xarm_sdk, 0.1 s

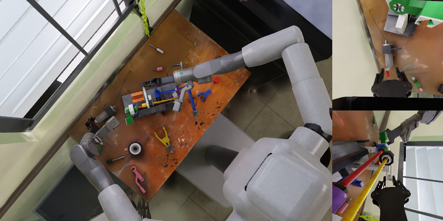R 546 -13 158, 65 71 -26, 15 21 97, 23. L 613 244 67, 30 -33 -89, -90 20 -38, 43. Camera 368 78 1330, 3 -6 -100, -78 -62 1
right.set_servo_cartesian([546.1, -13.1, 158.1, 104.9, 1.5, 137.8])
right.set_gripper_position(268)
left.set_servo_cartesian([613.2, 243.9, 66.6, -156.8, -13.7, -108.5])
left.set_gripper_position(507)

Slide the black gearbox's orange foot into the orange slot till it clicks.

right.set_servo_cartesian([546.1, -13.1, 157.9, 105.0, 1.5, 137.8])
right.set_gripper_position(260)
left.set_servo_cartesian([615.3, 242.1, 60.5, -156.8, -13.6, -108.6])
left.set_gripper_position(513)
